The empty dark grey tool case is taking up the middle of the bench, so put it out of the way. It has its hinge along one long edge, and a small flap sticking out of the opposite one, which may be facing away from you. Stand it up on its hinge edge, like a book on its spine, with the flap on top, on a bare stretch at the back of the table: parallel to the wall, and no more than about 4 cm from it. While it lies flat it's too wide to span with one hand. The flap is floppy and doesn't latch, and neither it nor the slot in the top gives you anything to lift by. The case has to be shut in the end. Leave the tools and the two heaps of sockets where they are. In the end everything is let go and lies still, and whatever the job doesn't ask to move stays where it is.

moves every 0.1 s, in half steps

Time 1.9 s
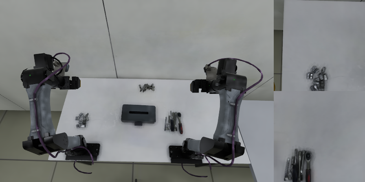C559 R589663351500589546600501498093 L411661356502588547600498500093

R477510493499500507500 L528510493498502493500
R453520487498500514500 L556520486497502486500
R456516486499500516500 L555518485497502486500
R446506485505502518500 L563514482501500482500
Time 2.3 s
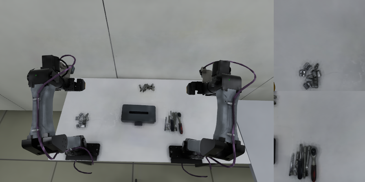C559 R585668349496591541600505499093 L417666354507590543600494497093

R438502484509504522500 L568510479503498479500
R421510479508504527500 L587518473503500473500
R437504486508504524500 L571510481503498476500
R440506489508506524500 L570510486505496474500
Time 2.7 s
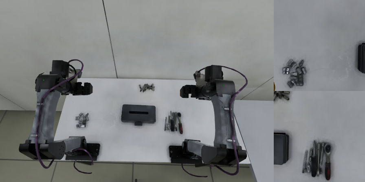C559 R576671346488591541599514498093 L428670350514590541599486496093

R437510491508506527500 L574514487503496473500
R424518485506504529500 L587522482503498470500
R440506491507504525500 L569512487503498473500
R442506493508504527500 L567512488503496473500
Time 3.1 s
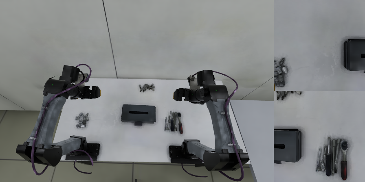C559 R566676343479590539597524497093 L439675347523589539597477496093

R439510493508506527500 L573516488503496470500
R426520486507504531500 L587526482501500469500
R440508491508504527500 L569514487503498473500
R442508496508506527500 L566514493504498471500
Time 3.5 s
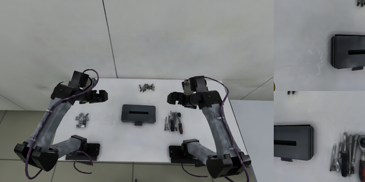C559 R558682340471588539594533496093 L449681344532588536595468496093

R439512498508506529500 L571518494503498470500
R429524492506504532500 L583530486501500469500
R443514497507504528500 L568516491502500472500
R443512500510504528500 L566518496503498470500
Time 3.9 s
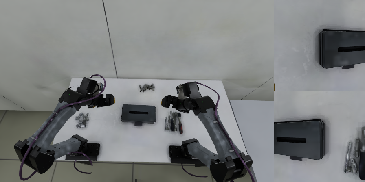C559 R550689338463585538591542494093 L458688342539585534591459496093

R441516503510504528500 L568520497504496469500
R432528497509504532500 L580534489503500467500
R446514502507504528500 L565520494504500471500
R448516507510506528500 L562518500504498471500
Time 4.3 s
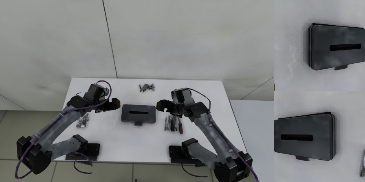C559 R542697336456582537587549493093 L467697339547583532587452498093

R447518511511504526500 L562524503507498471500
R442532504510502528500 L566536496504500471500
R452520508510502525500 L555526499505500474500
R459512512511504521500 L548518506506500478500
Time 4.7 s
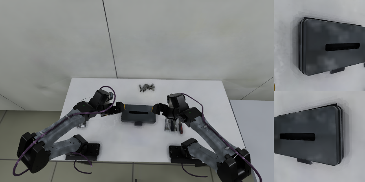C559 R537707334451579536583555491093 L473705337553579532584445498093

R464504516514502518500 L542518511508500483500
R468508514512502514500 L536524505505500486500
R474510514512502511500 L529524504504500490500
R479506514510502509500 L524516506505500491500
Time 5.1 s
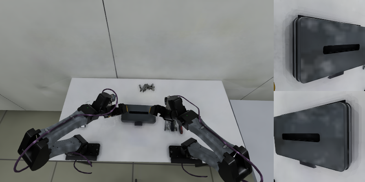C559 R533710334447576538580559492093 L477710337556577532581442498093

R484506515509502505500 L523510507505500491500
R487504515509502505500 L519510506505500494500
R486506512507502504500 L517510505505500494500
R488508510507502504500 L516512504504500496500
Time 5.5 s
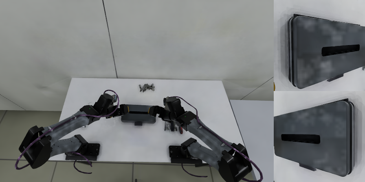C559 R531713334446575538580560493093 L479712337557575532580441497093

R488508510507502504500 L516514504
R491502513507504504500 L512508505
R492496512506504503500 L509504505
R494492513506502503500 L506498505504498496500
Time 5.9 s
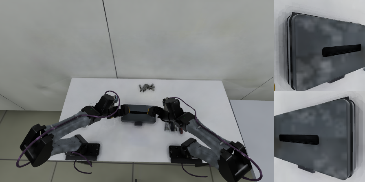C559 R531715334446575538579561493093 L480714337558575532580440496093

R495492512506502503500 L506498505
R495492512506502503500 L506500503
R496490510506502503500 L506498503
R496490510506502503500 L504500501
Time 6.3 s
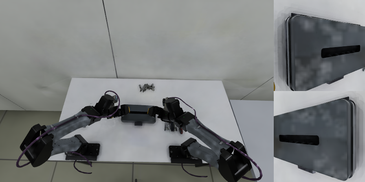C559 R530715334446575538579561493093 L480714338558575532580439497093

R496492510506502503500 L503500503
R496492510506502503500 L504500501
R496492510506502503500 L504500501
R496492510506502503500 L504500501
R496492510506502503500 L504500501
R496494507 L504500501
R497494506 L503498503
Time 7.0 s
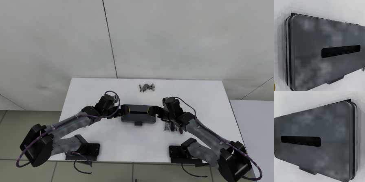C559 R530714335446574539579561493093 L481714337558574532579439496093

R499496504 L503498503
R499496504 L503498503
R499496504
R499496504
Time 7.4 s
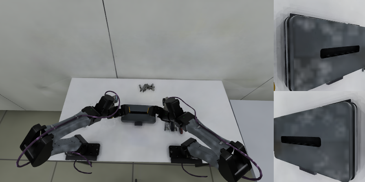C559 R530714335446574540579561493093 L481714338559574533579439496093

R499496504
R499496504
R499496504
R497496503
R499496501
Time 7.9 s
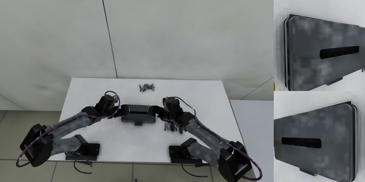C559 R530714335446574540579561493093 L481714338559574533579439496093

hold
hold
R497520500503500500500 L503522500503500500500
R496542499506498500500 L507542498506498500500
R493554499507498498500 L510552498506498500500
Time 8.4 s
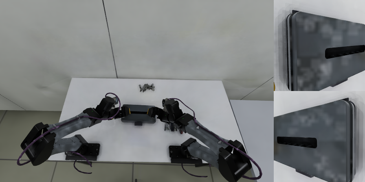C559 R530717335446574541579561494093 L481717337558574533579439496093

R490548505508498500500 L514542505507498498500
R484526512510500504500 L519520515510496495500
R482514516510502504500 L519510518510496492500
R481504515509502505500 L519502515508498494500
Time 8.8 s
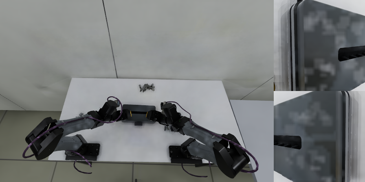C559 R529725334446574541580560496093 L483725336557574535580440495093

R482500514506502503500 L517500511506498497500
R481498512 L520496508
R479498508 L522494506
R481494509 L519490509
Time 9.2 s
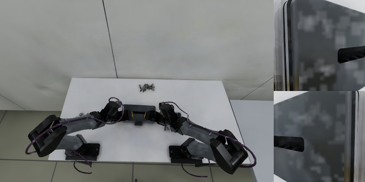C559 R526727334446574541580560496093 L485727336557574535580441495093

R484488512504502504500 L519486512504498496500
R481480515505500507500 L523476513505500491500
R478476515508498510500 L529470516506502487500
R471470514508494512500 L536462514506504484500
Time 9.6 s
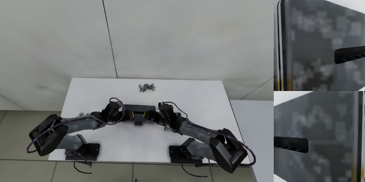C559 R525726334446572542579561497093 L486727336558573535580440495093

R464464513509492517500 L542458514506506481500
R467466513508494515500 L537460512508506483500
R468466514508494515500 L537460512508506483500
R467466513508492515500 L537460512508506483500
R467466513508492515500 L537460512506506484500
R467466513508492515500 L539460511506506484500
R467466513508492515500 L539460511506506484500
R467466513508492515500 L539460511506506484500
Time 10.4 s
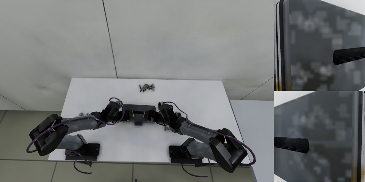C559 R525726335446572543579561496093 L486727336558573536580440495093

R467466513508492515500 L539458511506506481500
R467466513508492515500 L537460510505506483500
R467466513508492515500 L537460510505508483500
R467466513508492515500 L537460510506508484500
R464446516509492517500 L539440514508508483500
R463428520509492517500 L542422517509508481500
R463410526509492517500 L541404524509508481500
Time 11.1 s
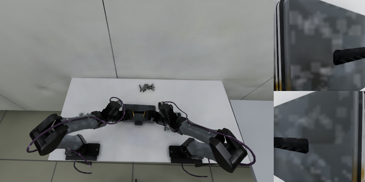C559 R525726335447573543580560496093 L486726337557574536580441496093

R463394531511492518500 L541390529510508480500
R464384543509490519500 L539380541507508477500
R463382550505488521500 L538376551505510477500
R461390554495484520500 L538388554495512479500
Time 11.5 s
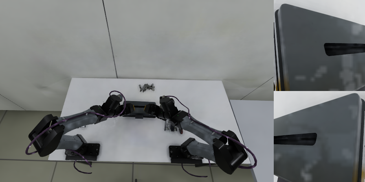C559 R526716343449573546579560491094 L487716344556573538580440499093

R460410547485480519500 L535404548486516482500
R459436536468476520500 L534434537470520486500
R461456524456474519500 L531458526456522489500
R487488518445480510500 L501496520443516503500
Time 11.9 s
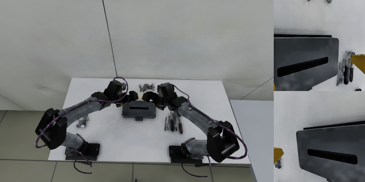C559 R521705354441572536574566489094 L495703355565571529574432501093

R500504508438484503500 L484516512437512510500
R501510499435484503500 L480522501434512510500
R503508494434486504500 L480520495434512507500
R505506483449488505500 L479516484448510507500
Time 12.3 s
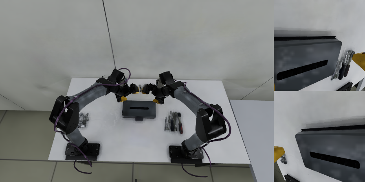C559 R521706361440578516574562475094 L495705362563577509576436516093

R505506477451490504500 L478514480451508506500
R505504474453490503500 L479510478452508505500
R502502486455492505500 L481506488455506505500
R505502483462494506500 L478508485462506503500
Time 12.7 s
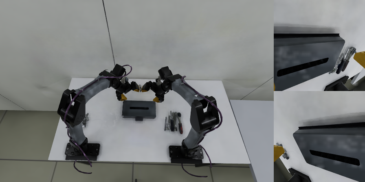C559 R521707363440579505574559467094 L496706364562579497577441524093

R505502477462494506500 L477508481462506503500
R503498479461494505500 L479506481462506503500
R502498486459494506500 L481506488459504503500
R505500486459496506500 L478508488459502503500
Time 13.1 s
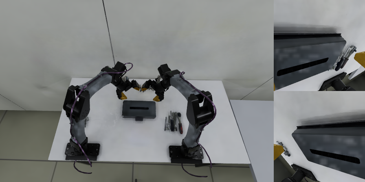C559 R521708365439579495574554461094 L496707366561578487578444530093

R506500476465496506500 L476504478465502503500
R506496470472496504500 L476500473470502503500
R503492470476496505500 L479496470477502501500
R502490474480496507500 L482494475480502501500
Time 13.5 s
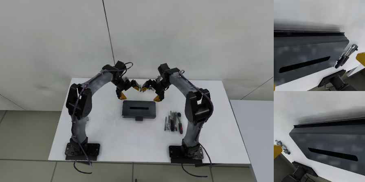C559 R521709365439579490575552458094 L495708366560578482578447533093

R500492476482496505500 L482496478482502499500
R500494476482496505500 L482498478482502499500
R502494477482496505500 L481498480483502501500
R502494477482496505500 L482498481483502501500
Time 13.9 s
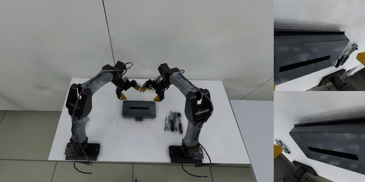C559 R521709365439579489575552458094 L495708366560578482578447533093

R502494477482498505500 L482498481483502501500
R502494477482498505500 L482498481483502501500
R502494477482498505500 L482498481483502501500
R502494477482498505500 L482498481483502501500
